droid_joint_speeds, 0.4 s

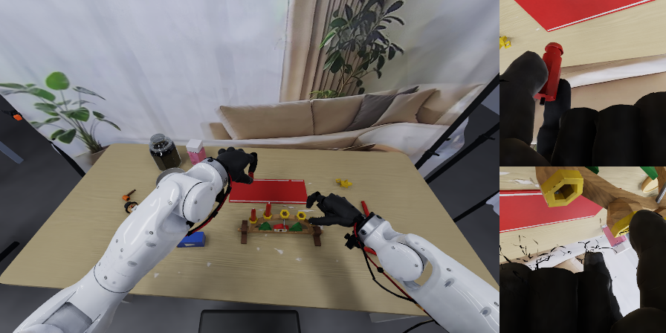R joints -112 -34 81 -107 -21 -16 -5, 390 -203 159, 4 90 -42, -100 4 -2, 34, tips 6 -125 205, 17 -162 196, -4 -128 129, 4 -129 100, 23 -132 101. L joints 70 -68 -54 -118 62 21 -43, 458 -18 267, 0 -65 -76, 100 -4 3, 12, tips -6 150 190, 1 160 180, -21 138 96, -6 135 87, 10 128 81. Camera 90 -17 708, 67 1 -74, 1 -100 -1

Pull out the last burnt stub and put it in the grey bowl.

[0.12, 0.08, -0.08, -0.56, -0.23, 0.71, 0.37, 0.60, 0.000, 0.000, 0.000, 0.000, 0.000, 0.000, 0.000, 0.000, 0.000, 0.000, 0.000, 0.000, 0.000, 0.000, 0.000, 0.06, 0.14, -0.25, 0.00, -0.07, 0.05, 0.00, 1.00, 0.000, 0.000, 0.000, 0.000, 0.000, 0.000, 0.000, 0.000, 0.000, 0.000, 0.000, 0.000, 0.000, 0.000, 0.000]
